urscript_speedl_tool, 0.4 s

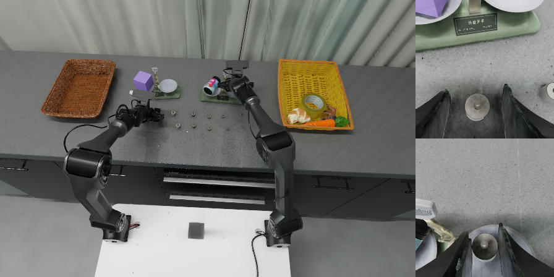R 130 805 746, -2 71 71, 100 0 3, 22. L -215 851 628, 13 71 69, 98 0 -18, 50. Camera 882, 2 86 50, 100 -2 0

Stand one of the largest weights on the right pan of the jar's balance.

speedl(in_tool([-0.001, 0.001, 0.001, 0.00, 0.00, 0.00]), a=5) # right
rq_move(208) # right
speedl(in_tool([-0.001, -0.001, 0.001, 0.00, 0.00, -0.01]), a=5) # left
rq_move(127) # left
